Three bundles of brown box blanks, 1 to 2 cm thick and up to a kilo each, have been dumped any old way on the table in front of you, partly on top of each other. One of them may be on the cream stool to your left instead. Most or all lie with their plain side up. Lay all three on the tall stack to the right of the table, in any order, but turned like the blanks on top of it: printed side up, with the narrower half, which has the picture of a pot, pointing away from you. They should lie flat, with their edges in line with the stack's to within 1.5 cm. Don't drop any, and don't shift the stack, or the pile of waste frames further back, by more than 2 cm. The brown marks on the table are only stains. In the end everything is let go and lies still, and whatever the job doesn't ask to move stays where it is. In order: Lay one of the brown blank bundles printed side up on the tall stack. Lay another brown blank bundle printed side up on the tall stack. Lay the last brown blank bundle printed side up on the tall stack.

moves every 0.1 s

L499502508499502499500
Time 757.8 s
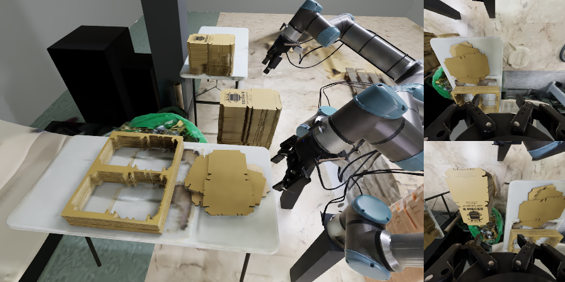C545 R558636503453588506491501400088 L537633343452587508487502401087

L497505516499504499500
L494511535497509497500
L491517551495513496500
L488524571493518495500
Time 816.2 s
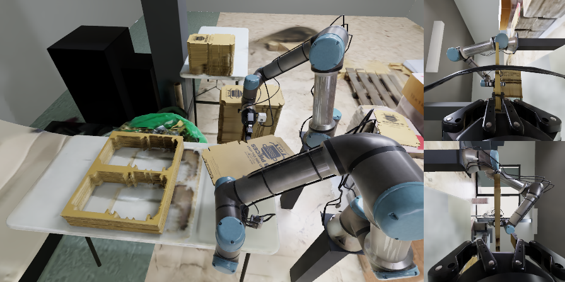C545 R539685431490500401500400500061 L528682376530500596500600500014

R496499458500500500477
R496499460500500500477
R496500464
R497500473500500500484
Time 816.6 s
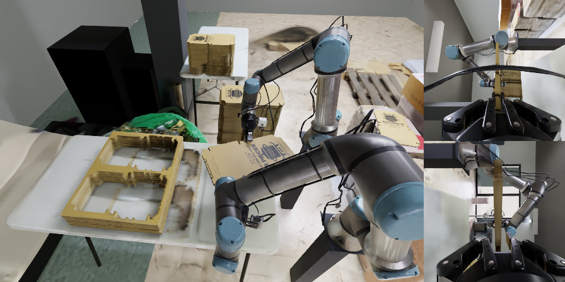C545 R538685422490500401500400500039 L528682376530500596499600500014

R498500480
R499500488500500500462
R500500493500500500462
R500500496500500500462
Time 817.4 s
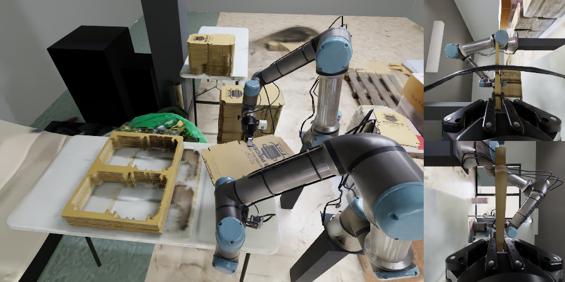C545 R537685418490500401500400500014 L528682376530500596500600500014

R500500500500500500486
R500500500500500500486
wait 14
L500500501500500500534
L500500501500500500534
L500500501500500500534
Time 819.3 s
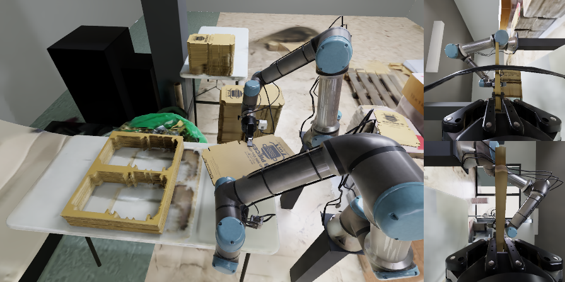C545 R537685418490500401500400500014 L528682376530500596500600500019

L500500501500500500534
L501500501500500500524
L501500500500500500510
hold
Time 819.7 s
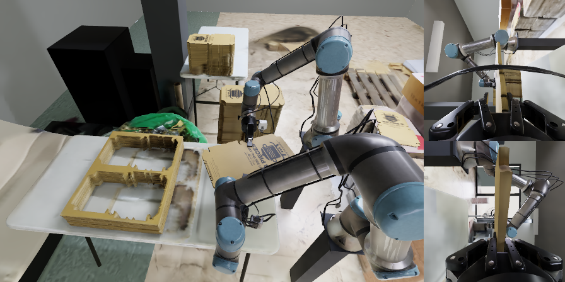C545 R537685418490500401500400500014 L528682376529500596500600500048

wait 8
R500499504 L498500496
R500498509 L497500493
R501493518504500500490 L493500480
R501488527508500499490 L490501469
R499477530521500498490 L486499453500500499540
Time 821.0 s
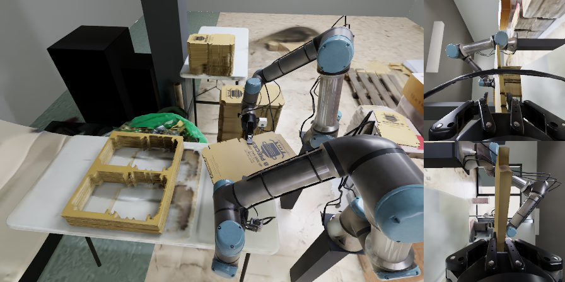C545 R537684422490503401500400497014 L527682372530500596499600500048

R498468532532500497490 L483496440500500499540
R496460524545500496490 L481491431500500499540
R495464517541501496490 L485492444500500499539
R492458511550502495490 L485488441500500500525
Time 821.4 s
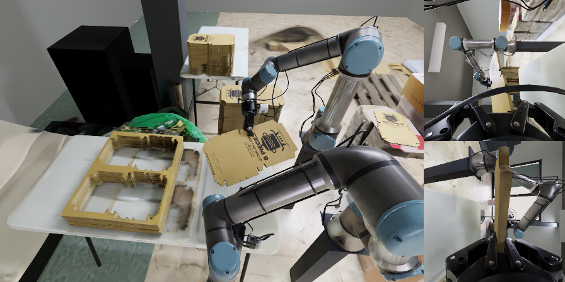C545 R538676428493531405497405469014 L522680358530500596500600500082

R489453506558502495490 L486486443500500500510
R487448504566501496490 L486484442
R486447504569496499490 L488486449
R485447505570491502490 L490488458
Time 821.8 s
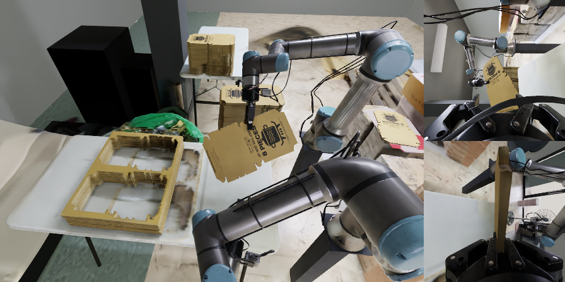C545 R536666429498574433495433426014 L519676345530500596499600500087

R485451508563479507490 L493492471
R487457511556467509490 L496495482
R490465515545453511490 L497498490
R494472519535443511490 L498500495
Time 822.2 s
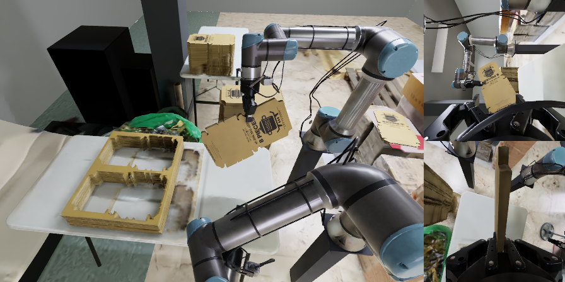C545 R533656432503597476519476405014 L518674339530500596499600500087

R498478523525434510490 L499501498
R501483526518429509490
R503486528512426508490
R505489530508424506490
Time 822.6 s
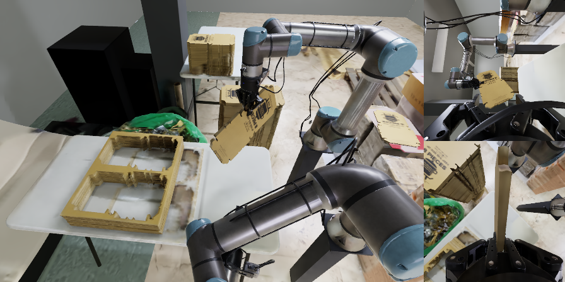C545 R533651438503600496570495429014 L518674339530500596500600500087

R506490532504423504490
R507491535502423502490
R507494537501423499490
R507494538501423497490
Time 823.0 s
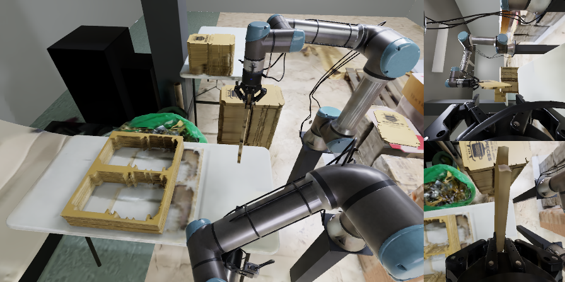C545 R534649445502600500599498485014 L518675339530500596500600500087

R507495540502424493490
R507496541503424490490
R508496543507427485490
R509499545512429481490
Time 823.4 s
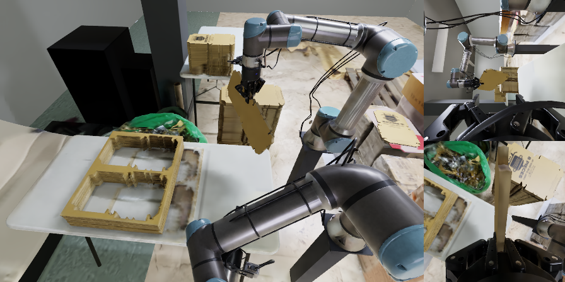C545 R536648455508599506588490546014 L518675339530500596500600500087

R510503547521438474490
R511507549529447469490
R512513549540461464490
R512518550549472461490
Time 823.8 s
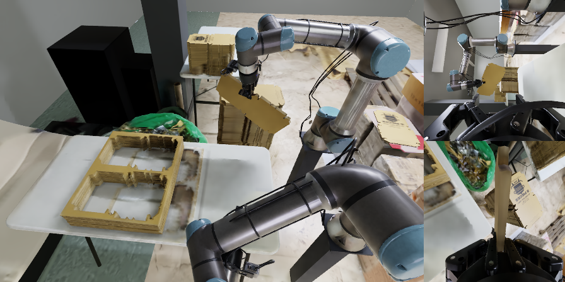C545 R540650467523591535553458573014 L518675339530500596500600500087

R512525550556483461490
R511530550562490461490
R511536552563493463490
R512540553563495465490
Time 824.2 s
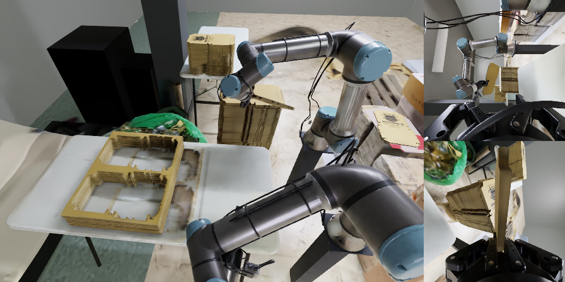C545 R544658479544552574526414545014 L518675339530500596500600500087

R512545558554496470490
R511548562545496475490
R510551567531497482490
R509553571520498488490
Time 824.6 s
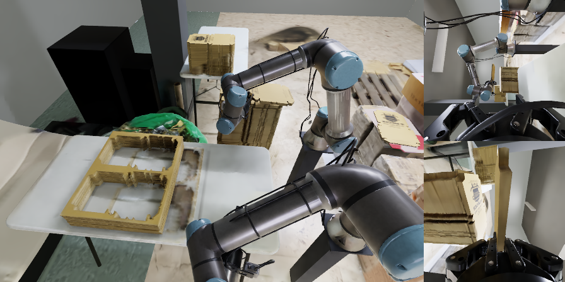C545 R547669494548509587504400507014 L518675339530500596500600500087

R508551567511498493490
R508548561506499496490
R506540546503499498490
R505532533
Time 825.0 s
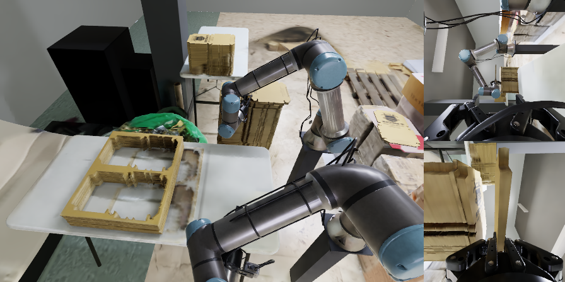C545 R549680509548500588500400500014 L518675339530500596500600500087

R503521520
R502513511
R501508505
R501505502
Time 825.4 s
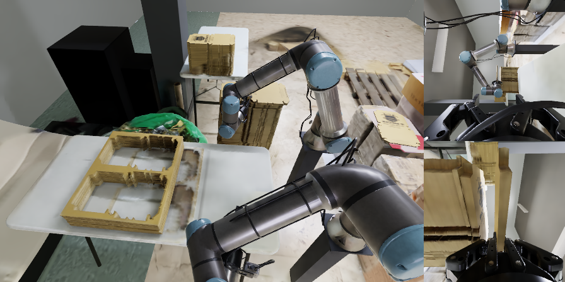C545 R549684513547500588499400500014 L518675339530500596500600500087

R500503501
hold
hold
hold
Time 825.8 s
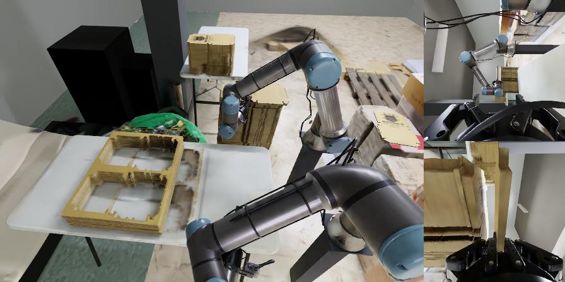C545 R549685513547500588499400500014 L518675339530500596500600500087

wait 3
R499503500
R498507500
R497514501
R496521501
R496524501
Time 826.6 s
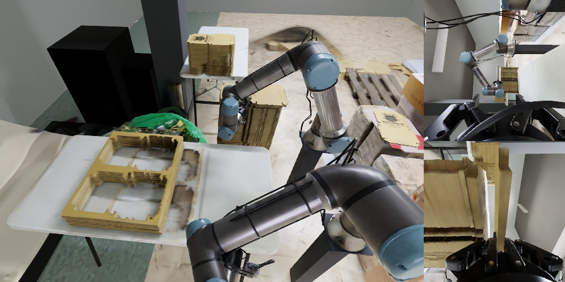C545 R549687513547500588499400500014 L518675339530500596500600500087

R497525501
R498521501500500500530
R499516501500500500530
R500510500500500500530
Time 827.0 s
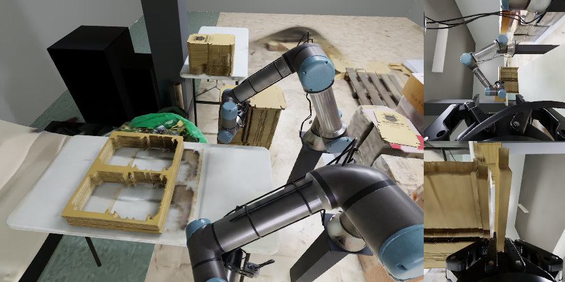C545 R548692513547500588499400500015 L518675339530500596500600500087

R500506500500500500530
R500504495500500500527
R499502489500500500513
R499502475
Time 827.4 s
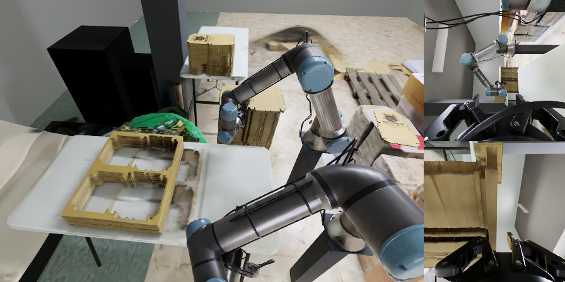C545 R548694512547499588499400500044 L518675339530500596500600500087

R497501463500500501500
R498501455500502507540
R499502451500503513540
R502504458500505527540
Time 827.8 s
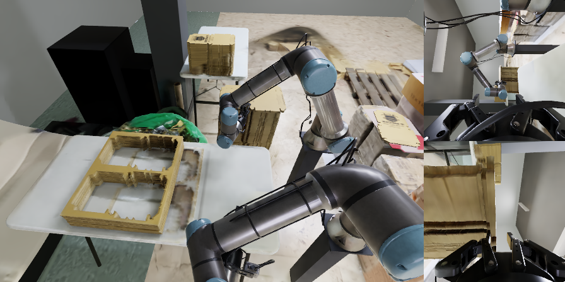C545 R548694503548502587504400500048 L518675339530500596500600500087

R504507466500507539540
R506508476501509552536
R508509483501511560522
R508510490501512565508
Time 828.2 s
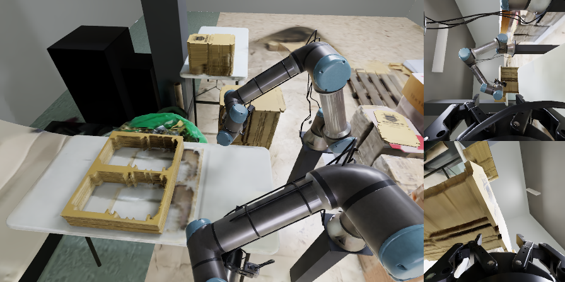C545 R549696496550520584541409497085 L518675339530500596500600500087

R508510495501513568500
R508509501501513569500
R508509507501513570500
R508508510501513567500
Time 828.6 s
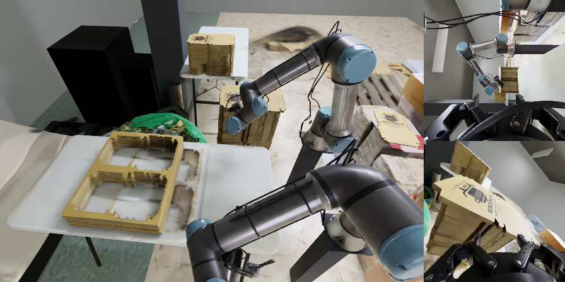C545 R551698496540546580583446490088 L518675339530500596500600500087

R508507512501512563500
R507505511501510552500
R505504509500508542500
R504502507500505528500
